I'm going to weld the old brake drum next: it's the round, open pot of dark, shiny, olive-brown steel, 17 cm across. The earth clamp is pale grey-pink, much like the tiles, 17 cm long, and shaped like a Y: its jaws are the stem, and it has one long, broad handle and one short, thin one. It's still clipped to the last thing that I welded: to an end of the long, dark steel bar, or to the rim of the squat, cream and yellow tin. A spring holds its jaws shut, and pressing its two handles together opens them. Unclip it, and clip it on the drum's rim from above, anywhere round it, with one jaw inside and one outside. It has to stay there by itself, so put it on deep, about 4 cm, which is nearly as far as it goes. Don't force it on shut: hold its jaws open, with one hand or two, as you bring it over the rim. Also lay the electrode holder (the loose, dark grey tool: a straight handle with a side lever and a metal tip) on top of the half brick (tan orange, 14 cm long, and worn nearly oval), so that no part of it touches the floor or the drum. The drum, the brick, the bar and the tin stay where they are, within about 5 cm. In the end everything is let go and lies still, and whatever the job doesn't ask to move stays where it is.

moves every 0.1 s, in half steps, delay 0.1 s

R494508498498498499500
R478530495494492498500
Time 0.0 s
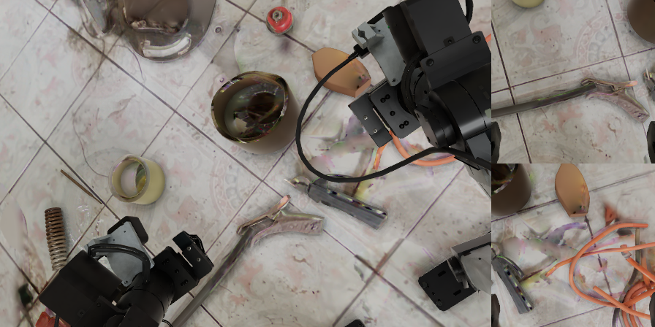C567 R503646300473588539583500556098 L416648242476590536582498558098

R455562486489484494500
R432594472484476492500
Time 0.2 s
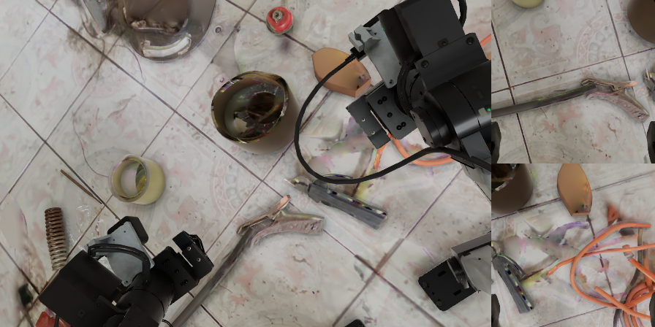C567 R500650299473590535580500560098 L416648242476590537582498558098

R416620457482470487500
R413636438482466485500
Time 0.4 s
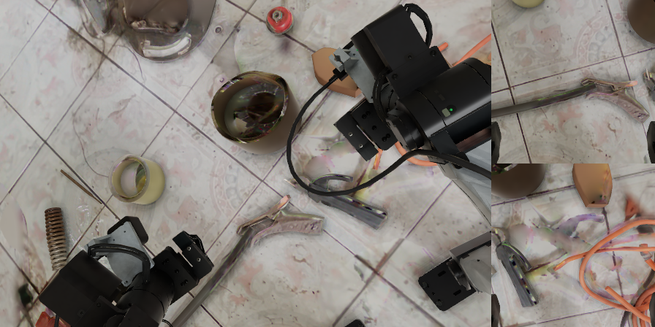C567 R492664292474594523571502570098 L416648242476590536582498558098

R420648424483464480500
R433652411485466480500
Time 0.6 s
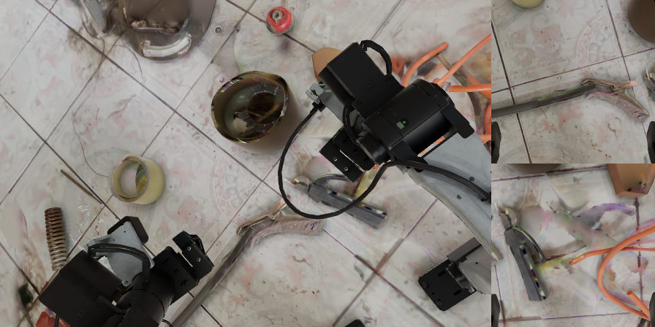C567 R487673286476596516564503576098 L416648242476590536582498558098

R454650405488468480500
R474636406491470480500
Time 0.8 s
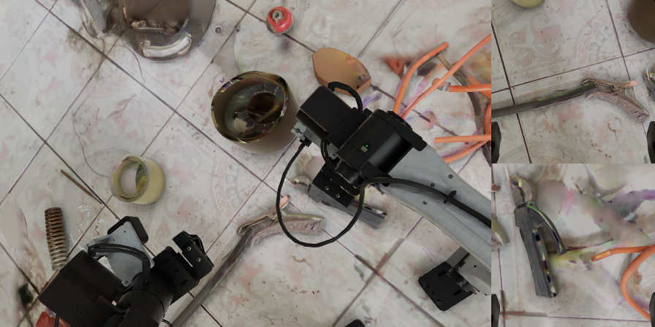C567 R483687277482598508555503584098 L416648242476590536582498558098

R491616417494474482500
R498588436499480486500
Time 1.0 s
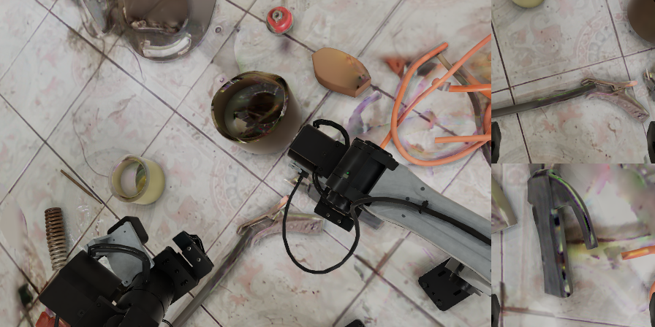C567 R482699267489599503545502589098 L416648242476590536582498558098

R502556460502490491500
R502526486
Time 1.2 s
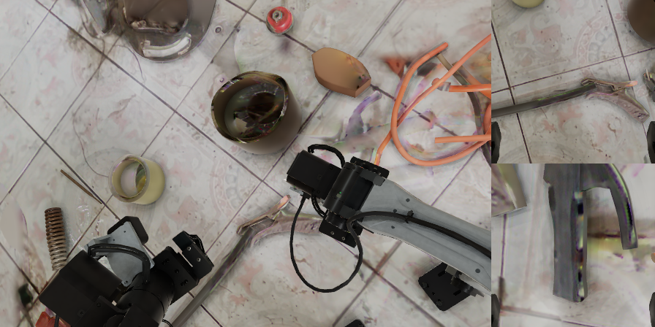C567 R482704263491600503541502591098 L416648242476590536582498558098

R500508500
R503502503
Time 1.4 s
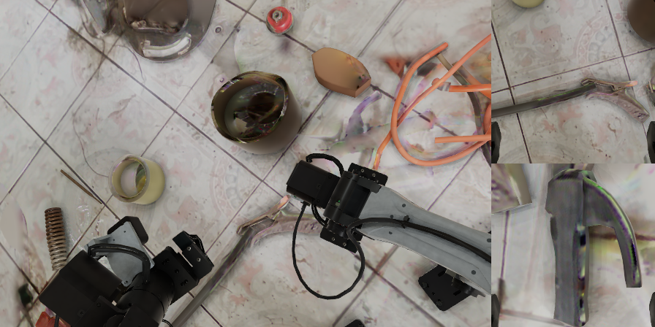C567 R481704264489599504541501591098 L416648242476590536582498558098

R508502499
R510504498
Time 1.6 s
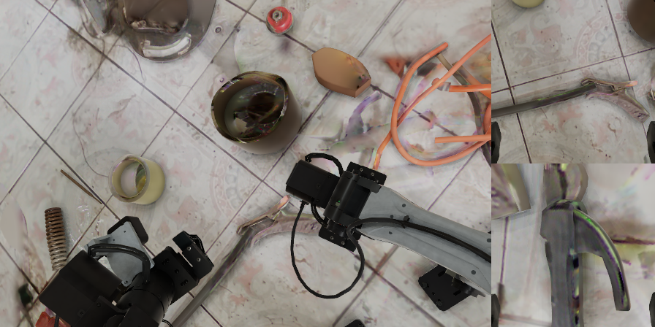C567 R481704264489599504542501591098 L416648242476590536582498558098

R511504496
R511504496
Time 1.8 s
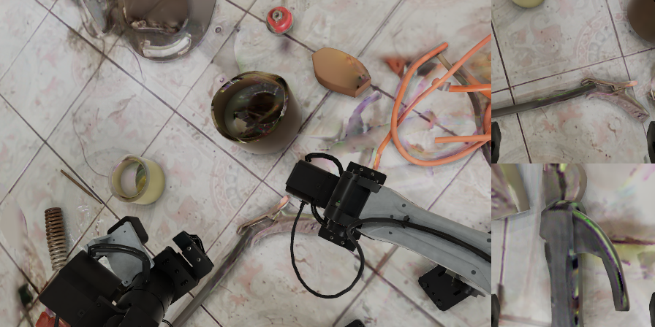C567 R481704264489599505542500591098 L416648242476590536582498558098

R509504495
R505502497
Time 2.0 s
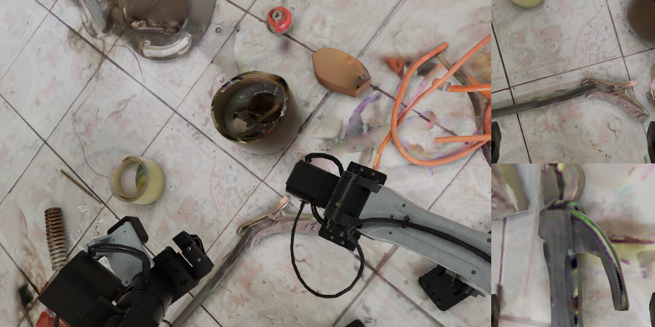C567 R482704264490599505542500591098 L416648242476590536582498558098

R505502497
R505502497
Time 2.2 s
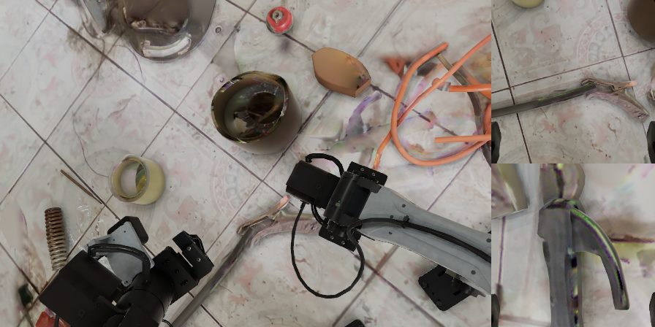C567 R482704264490599505543500590098 L416648242476590536582498558098

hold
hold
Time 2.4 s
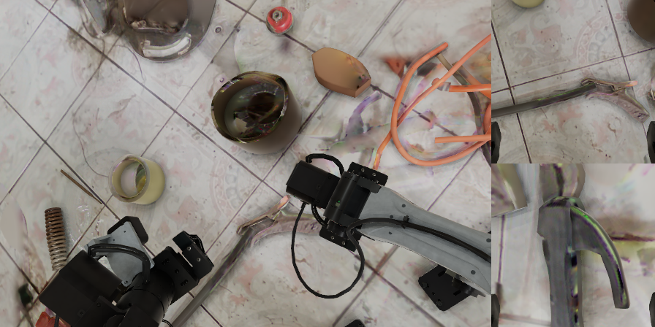C567 R482705264491599504543500590098 L416648242476590536582498558098

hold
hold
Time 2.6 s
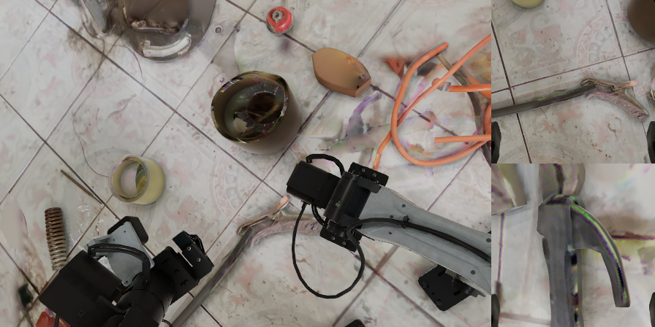C567 R482705264491600504543500591098 L416648242476590536582498558098

hold
R513500490500498500489
R527500480500498500490
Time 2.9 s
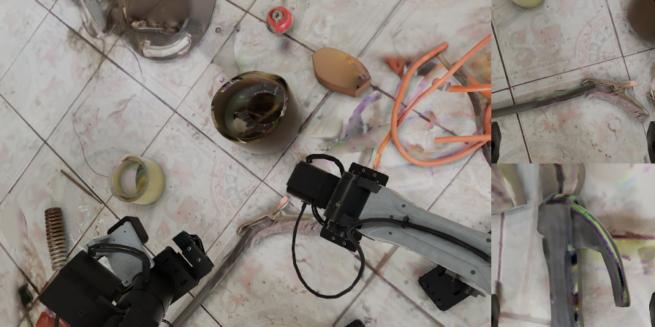C567 R483705263491600504542500591093 L416648242476590536582498558098

R547504466499496502479
R559504458500496503484
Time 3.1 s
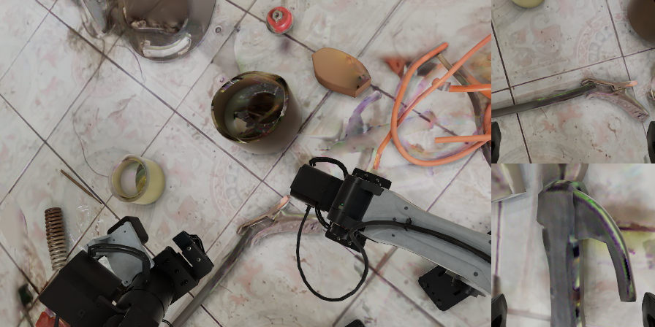C567 R488706260492600503541500591077 L416648242476590536582498558098

R542526468500496503485
R522542479500498503493
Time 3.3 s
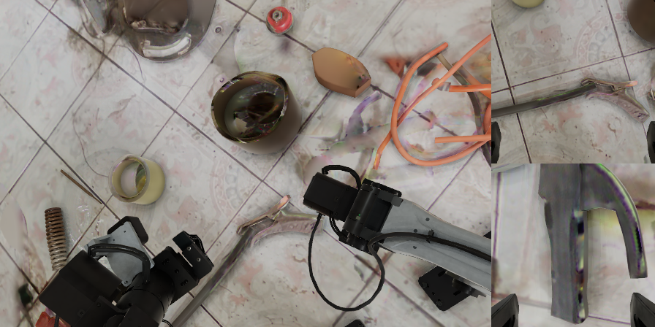C567 R492707257492600503540500592070 L416648242476590536582498558098

R502550494
R486532504502500507500
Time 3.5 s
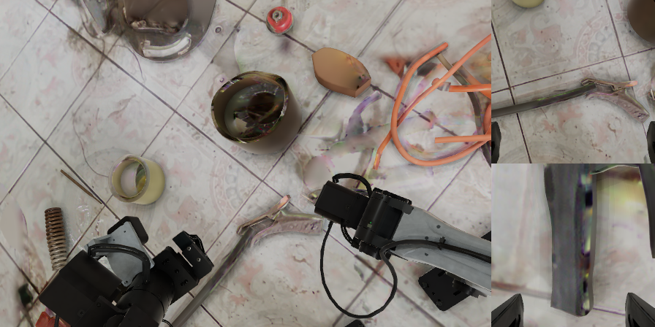C567 R495713255496600502540500592067 L416648242476590536582498558098

R477524509502500510500
R473520511504500511500
